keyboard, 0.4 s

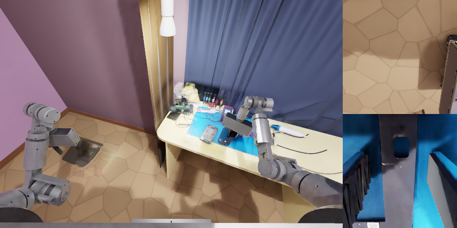R 392 788 579, 0 100 0, 80 0 -60, 36. L -533 691 411, 1 100 -3, 100 -1 -1, 96. Base. Camera 803, 0 71 71, 100 0 0

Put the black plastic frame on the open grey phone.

R> f2
